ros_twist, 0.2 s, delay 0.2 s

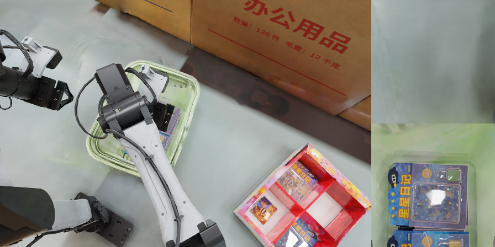R 327 195 193, 47 11 -87, 16 -99 -4, 82. L 229 421 237, 32 5 -94, 18 -98 1, 82. Camera 147 -5 783, 30 16 -94, 48 -87 0

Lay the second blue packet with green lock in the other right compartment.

right_twist: {linear: {x: 0.017, y: -0.008, z: -0.104}, angular: {x: -0.22, y: 0.19, z: -0.11}}
right_gripper: {position: 0.083}
left_twist: {linear: {x: 0.000, y: 0.000, z: 0.000}, angular: {x: 0.00, y: 0.00, z: 0.00}}
left_gripper: {position: 0.083}
